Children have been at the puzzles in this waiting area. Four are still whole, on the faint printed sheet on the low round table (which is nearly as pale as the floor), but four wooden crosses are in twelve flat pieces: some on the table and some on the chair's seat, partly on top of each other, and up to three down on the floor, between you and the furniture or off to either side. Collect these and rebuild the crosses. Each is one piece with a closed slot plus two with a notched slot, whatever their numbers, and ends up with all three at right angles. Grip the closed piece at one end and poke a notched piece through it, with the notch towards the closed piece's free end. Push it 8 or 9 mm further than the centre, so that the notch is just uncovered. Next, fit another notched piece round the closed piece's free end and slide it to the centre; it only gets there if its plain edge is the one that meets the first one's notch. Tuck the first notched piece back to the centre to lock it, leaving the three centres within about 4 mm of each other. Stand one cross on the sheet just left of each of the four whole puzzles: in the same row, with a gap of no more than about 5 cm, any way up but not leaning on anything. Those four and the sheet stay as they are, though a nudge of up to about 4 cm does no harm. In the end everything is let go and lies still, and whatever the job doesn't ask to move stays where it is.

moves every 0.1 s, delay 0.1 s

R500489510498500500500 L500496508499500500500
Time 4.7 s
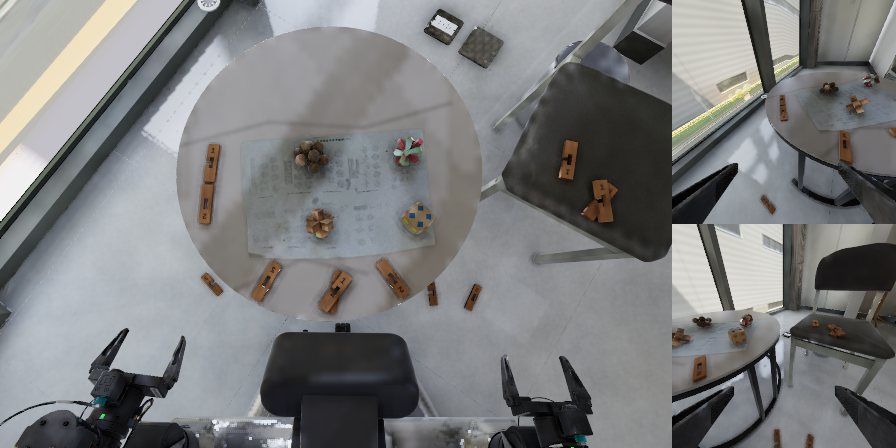C582 R582655210502548588600498499095 L418648221508562578599507485094

R500478520496500500500 L500492516498500500500
R500482517496500500500 L500494513
R500487520495500500500 L500496514497500500500
R500486525494500500500 L500495518497500500500
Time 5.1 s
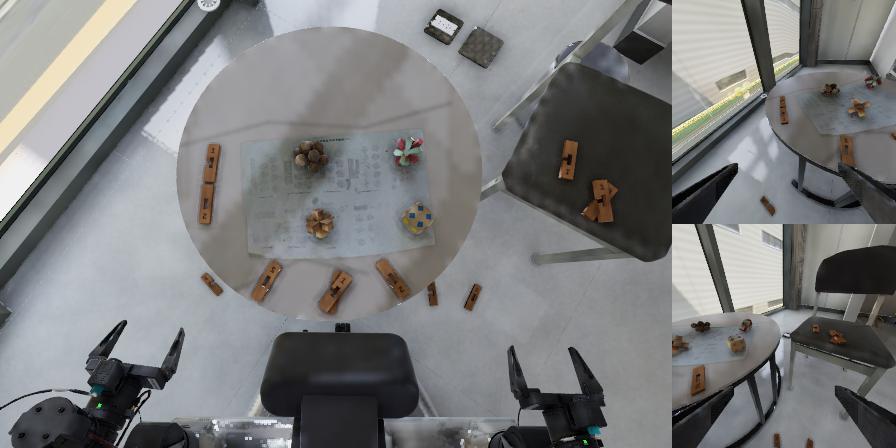C582 R582648216502551586600498499095 L418646226508564576599506484094

R500480533494500500500 L500493522497500501500
R500488523495501500500 L500497515
R500493525495501500500 L500498517497501500500
R502494530494502499500 L501498522496501500500
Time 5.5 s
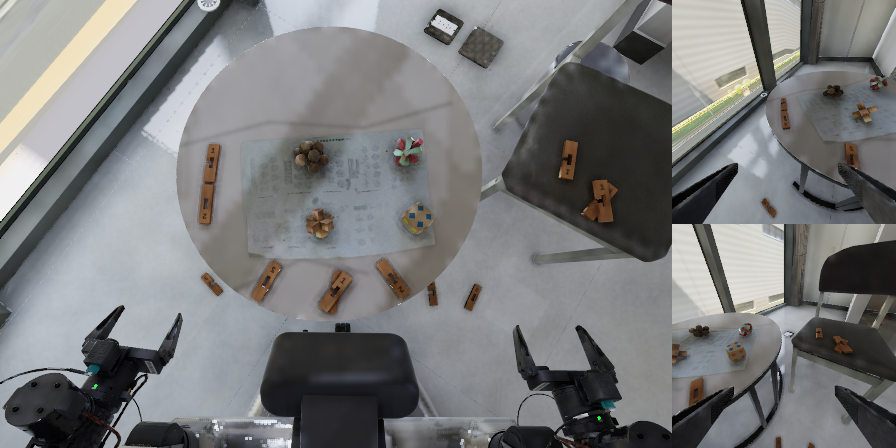C582 R582642225502556583600498499095 L419644232510566574598504483094

R502491538494501500500 L496497527496498502500
R501496528495500500500 L500500519497500501500
R499500528494500500460 L502502518497501500460
R499501533494500500460 L501502522496501500460
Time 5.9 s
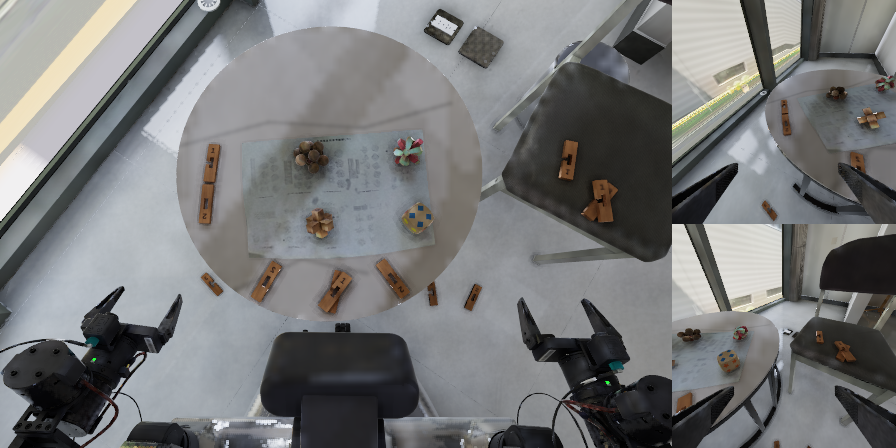C582 R584638237504561579600497497082 L418642240508569572599506484081

R496500540494498501464 L500501527496500500465
R500503529495500500483 L499504520497500500484
R502507529496501500494 L499506519497500500494
R503510533496502500500 L499506522497499501500
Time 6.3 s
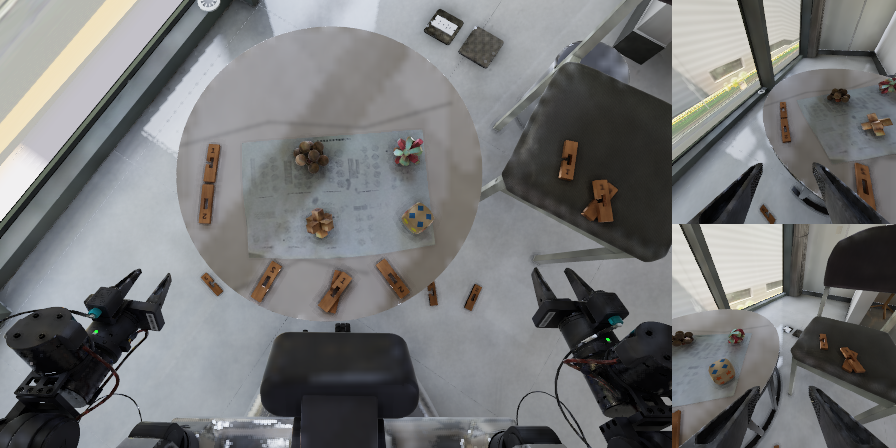C582 R583638249502564577600498499046 L419643248508571570599504484047

R504510540496503500500 L499505527496499500500
R503510528496502500500 L501506519497500500500
R510513524496502500500 L501511517497500500500
R518514526497504500500 L501515518497499499500
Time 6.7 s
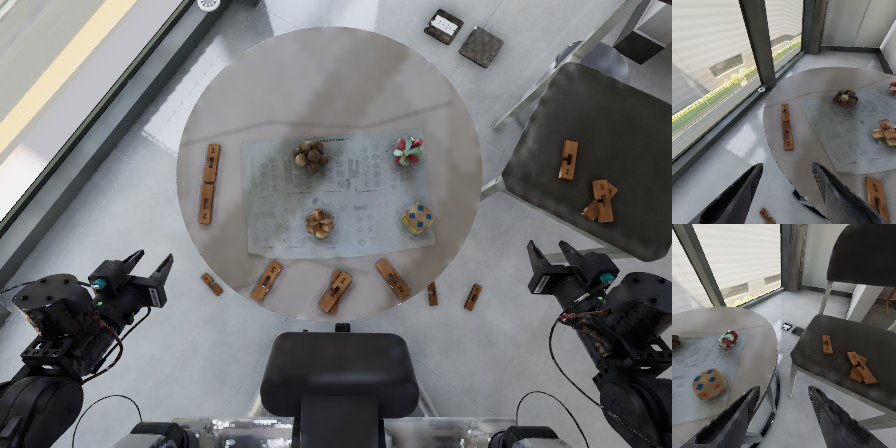C582 R584640260503567574600499498046 L419645256507574567599504485047

R525516531498506499500 L501518521497498499500
R519515522498504499500 L501515515497499500500
R520516520497504499500 L502516514497499500500
R522516524497504500500 L502517516498499499500
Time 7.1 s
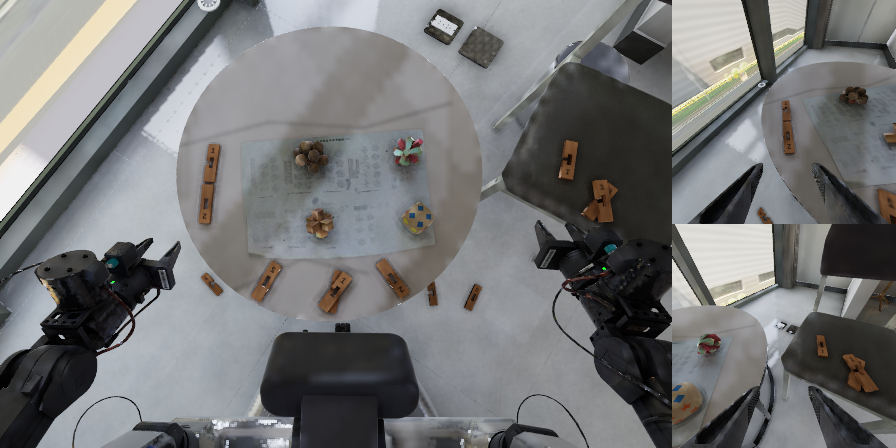C582 R592645269507569572600498492046 L419650262507576565599502487047

R526516529498505500500 L502519519497499499500
R520516520498504500500 L502517513497499500500
R521516519498504500500 L502517513497499500500
R523516523498504500500 L502518514497499499500
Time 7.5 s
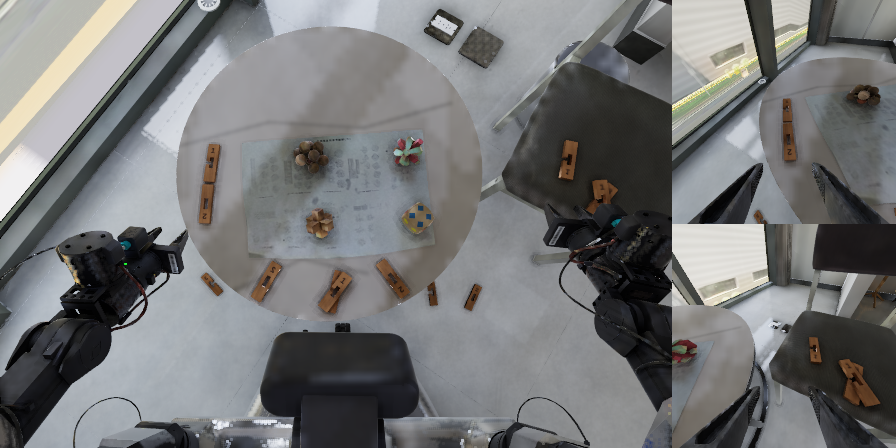C582 R599649277510570571599497488046 L420656268506577563599501489047

R527516528498505499500 L502521518497499499500
R521516519497504500500 L502517513
R520517519497504501500 L502518512497499500500
R523518522498504501500 L502520513498498499500
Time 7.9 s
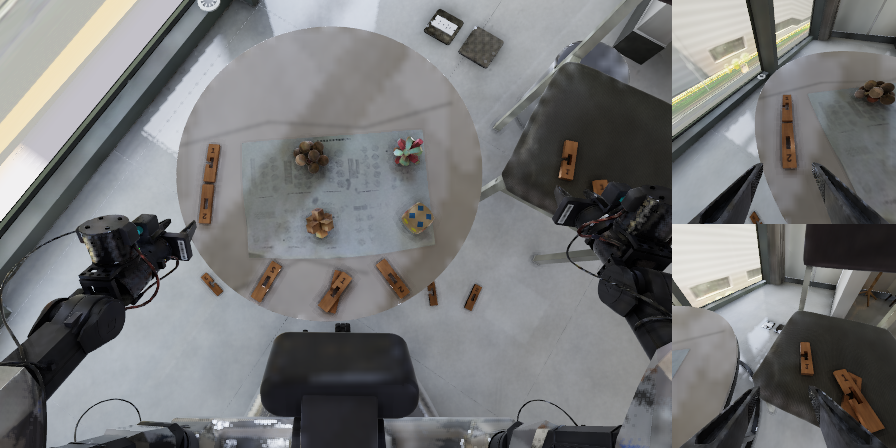C582 R607653286514571569599496483046 L420662273506579560600499491047

R527519527499504500500 L502521516498498499500
R521518518497504500500 L501519510497499500500
R519520517497504500500 L501518509498499500500
R519520518498504500500 L502517507498499500500
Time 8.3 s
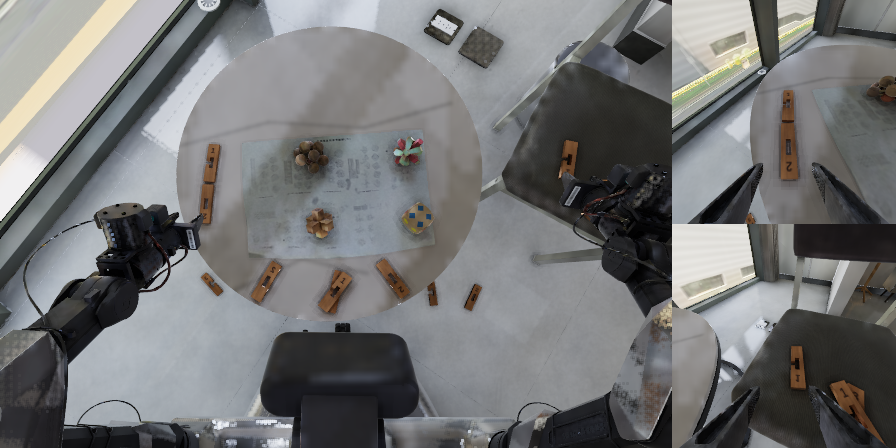C582 R614658294517572567598496480046 L421669277506581559600498494047

R520519518499504500500 L502516507
R518520514498503500500 L502514506498500500500
R513514509498502500500 L501510504
R509513505 L500508502
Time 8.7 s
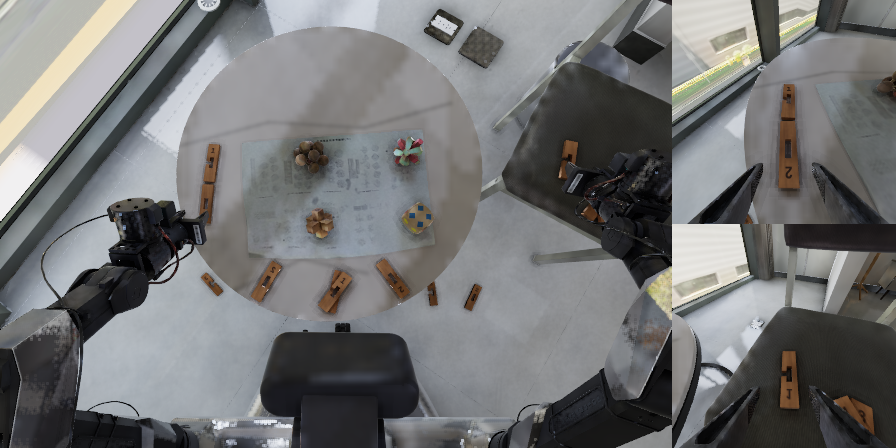C582 R620663300519573566597495477046 L421674279505582557600498494047

R506513503499502500500 L500507501
R505514502 L500506501
R504512501 L500506499499500500500
R504510501 L500506499
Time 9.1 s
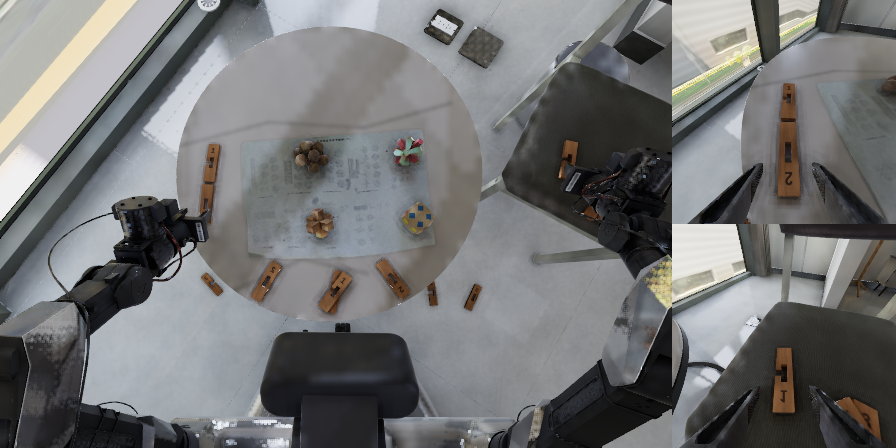C582 R622667301521573565597495475046 L421675280505582558600497494047

R504510501 L500506499
R503510501500502500500 L501506500
R503510500 L501505499
R501507500 L500503499
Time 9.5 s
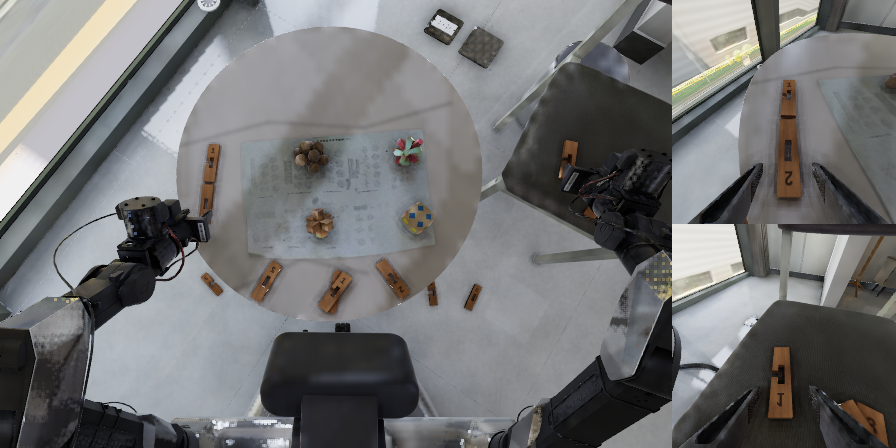C582 R623670301522573565596494474046 L421677281505582557600497495047

R501504500
R501502500
hold
R501502500
R501502500
hold
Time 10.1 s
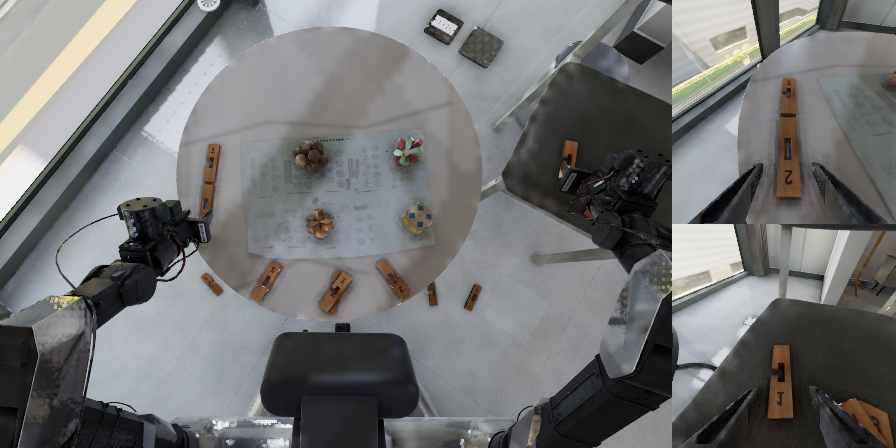C582 R623671301522573565596495474046 L421678280505582557600497494047

hold
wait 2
R499505500 L501505498
R497509500500500501500 L501510497
R497511499 L500510496
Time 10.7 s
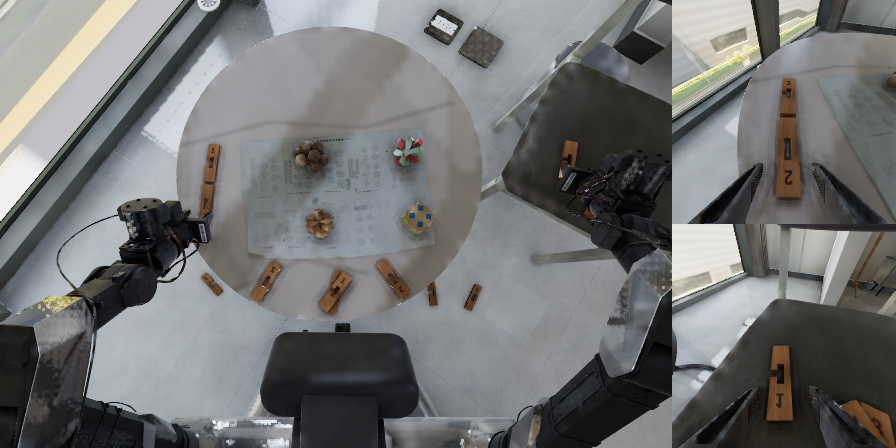C582 R623672302522573565596495473046 L422679280505581558600497494047

R497510499 L500510497
R498508500 L500509498
R498508500 L500510499
R499508499 L500509498
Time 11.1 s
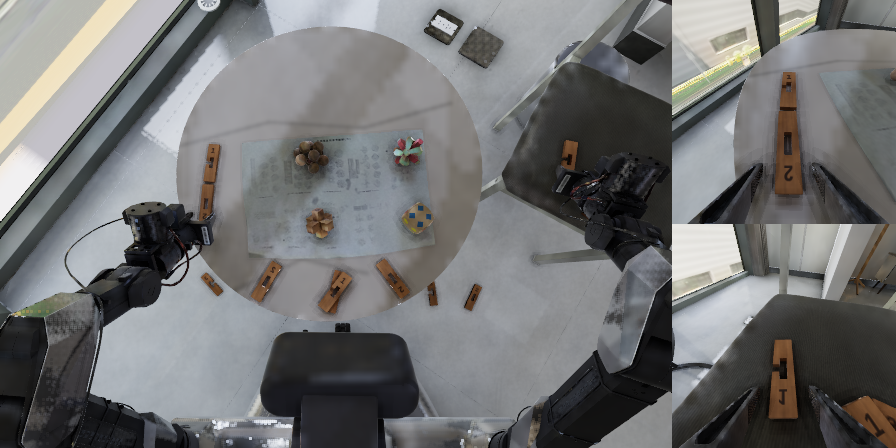C582 R622675302521573565596495474046 L422682279505581558600497494047

R499508499 L500509499
R499509499 L500509499
R499506499 L499507499
R499504499499500501460 L499505499499500500460
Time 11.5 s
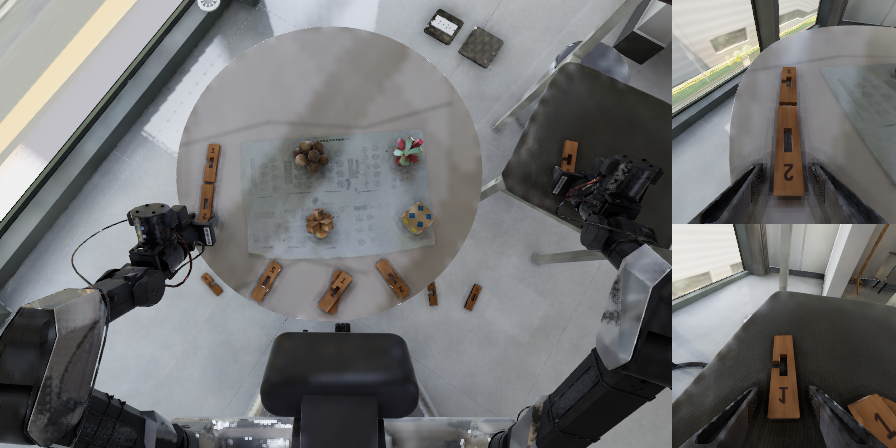C582 R622677301521573565596495474046 L422684279505581558600497494047

R499501500500500501460 L500503499499500500460
R499500500500500501467 L500503499499500500467
R500501499499500500476 L500502499499500500476
R500500500500500500476 L500502499499500500476
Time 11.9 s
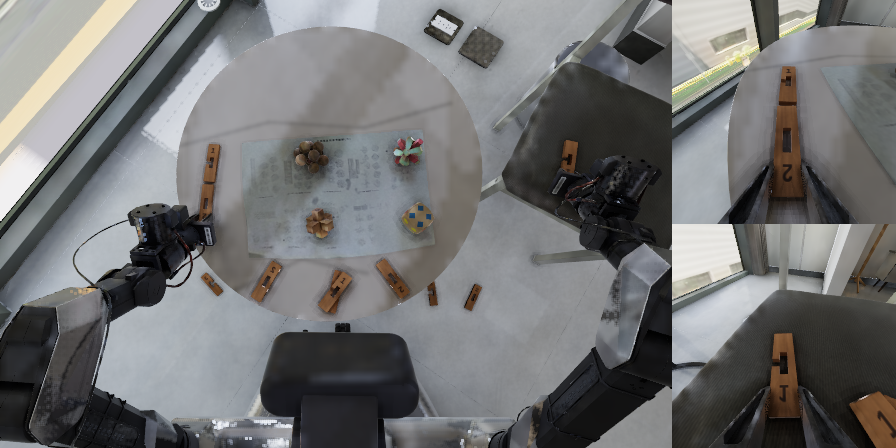C582 R622677302521573565596496473025 L422684280506581558600497494024

R500500500500500500476 L500502499499500500476
L500502498
L500502499
L500502499
L500502499
L500502499
L500502499
L500502499
L500502499
L500502499
R499490500 L501491499
R498479500 L501481499
R489473495503494495490 L506474498495496495490
R479466494508488490490 L511467501493491491490
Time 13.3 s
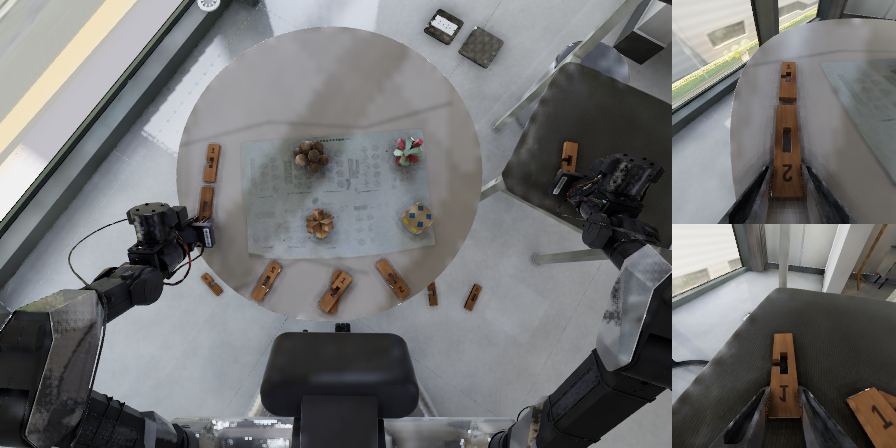C582 R621674301521573565597493476024 L422683276506586551600495497024

R471470488509486488490 L517466503492490490490
R467474487509486488490 L519466505493491490490
R465477485509486489490 L521469504493491490490
R465479485509486489490 L522472504493490489490
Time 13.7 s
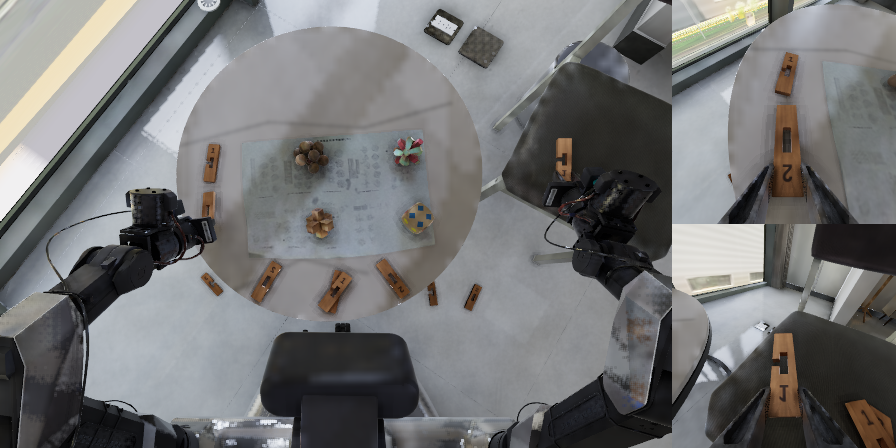C582 R610665296519562576597478494024 L428674274511593536597483515024

R465480484508486489490 L523474503492491489490
R464482484508486489490 L523477502491491490490
R464482484509486489490 L523478502491491490490
R464483484509486489490 L524479502491491489490
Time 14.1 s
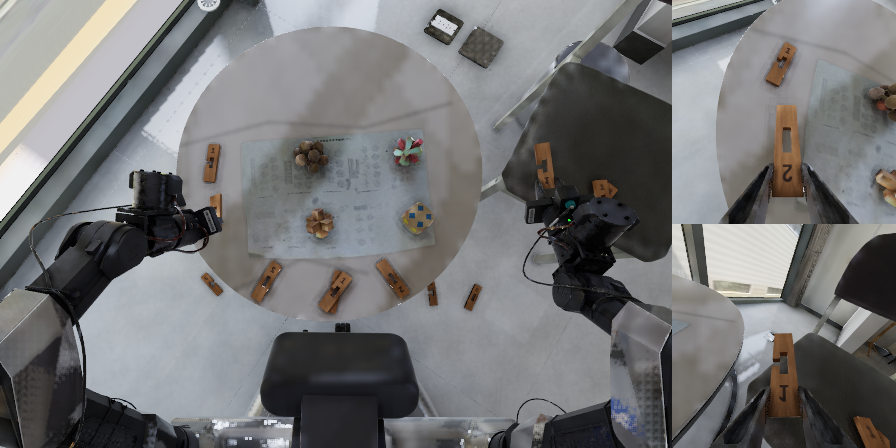C582 R597660291513551585592462510024 L437667272520596521591474533024

R465484484508486489490 L523480502491490489490
R465484484508486489490 L523481501491490489490
R465484484508486490490 L524481501491491489490
R465485484508486490490 L524481501490491489490
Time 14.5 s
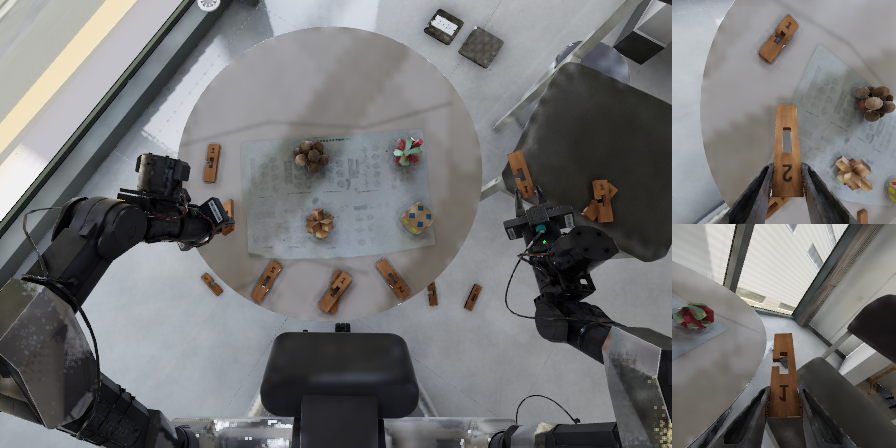C582 R584655285503541591581445522024 L445660269532595508580469552024

R465485483508486489490 L524482501490491490490
R465486483508486489490 L523483501490490490490
R465485483508486490490 L524483500490490489490
R465485484508486490490 L523483500491490489490
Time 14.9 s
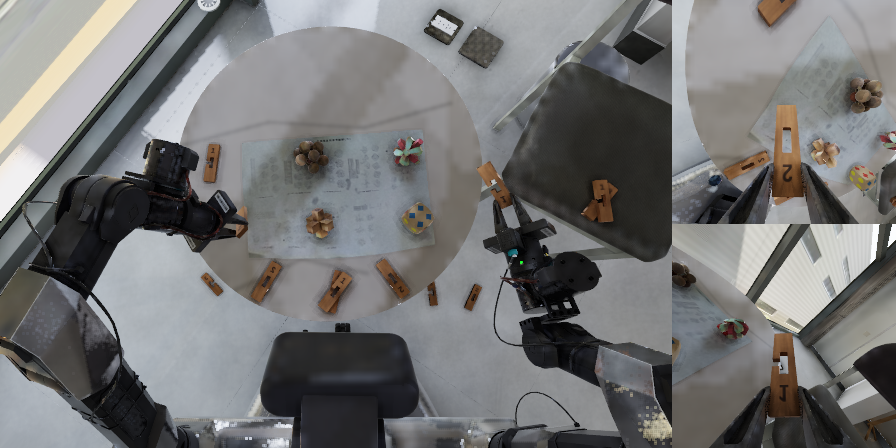C582 R570650280491532594565430530024 L454654267544590496566470569024

R465485484508486490490 L523483500491491489490
R465485483508486490490 L523482500491491489490
R465486483508486490490 L523482500491490490490
R465485483508486490490 L523483499490490490490
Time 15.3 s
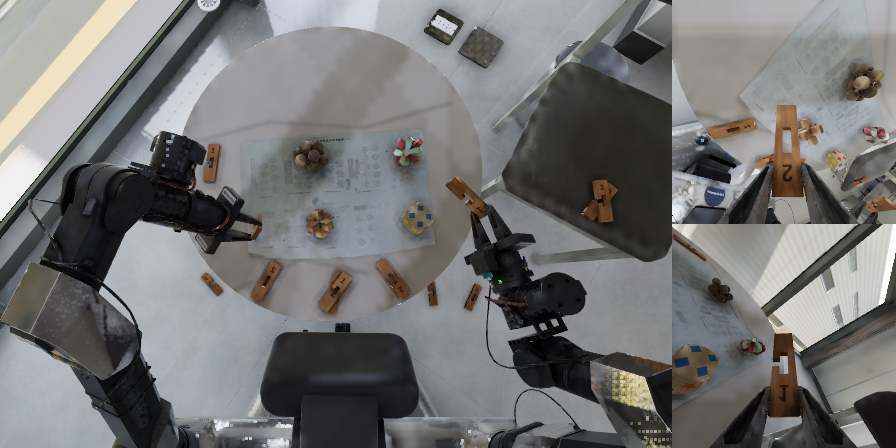C582 R557645274477525594545417533024 L463649265557581488551476583024

R465486483507486490490 L523482498490490489490
R465485483507485490490 L523482499491490489490
R466485483508485490490 L523481498491490489490
R466484483508486490490 L523479498491490488490
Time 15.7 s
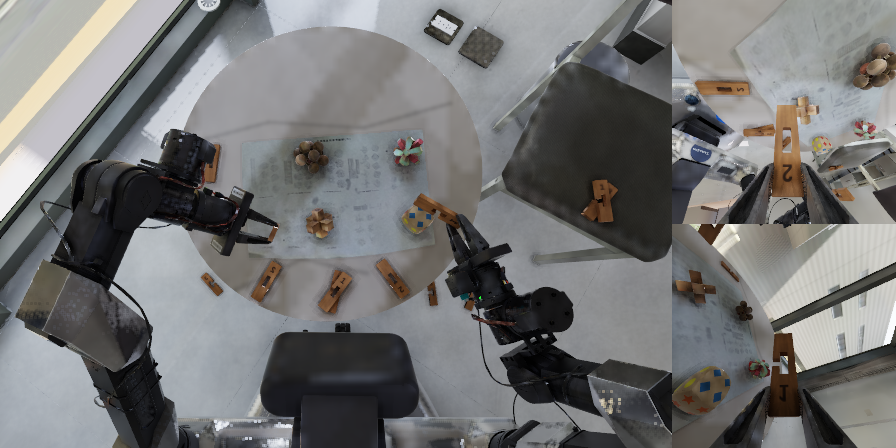C582 R544640268463521590524408531024 L472644264570570484535487593024

R466485484508486490490 L522478497492491489490
R465485484508486490490 L521476497492490489490
R466485485508486490490 L521475496492490488490
R466486485507486491490 L519475495493491489490
